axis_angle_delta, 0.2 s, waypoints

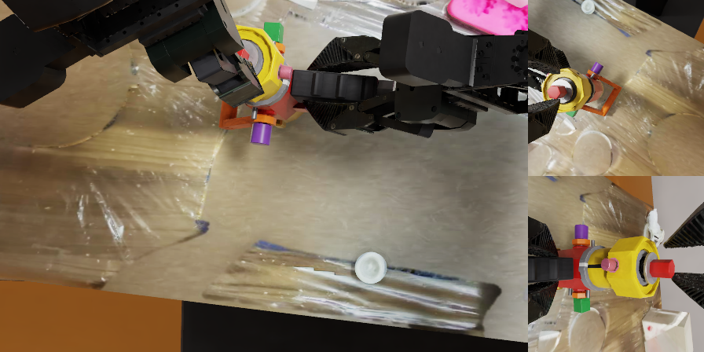R 302 -44 70, 7 86 -51, 100 -10 -2, 26. L 304 -3 202, -1 1 -100, 91 42 -1, 32. Camera 146 -210 901, 8 25 -96, 2 -97 -25

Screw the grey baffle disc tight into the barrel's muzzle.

right position: 0.0 0.0 0.0; rotation: -0.90 0.41 0.17 0.1; gripper: 0.0
left position: 0.5 0.2 -0.1; rotation: 0.02 -0.04 1.00 22.2; gripper: 3.2
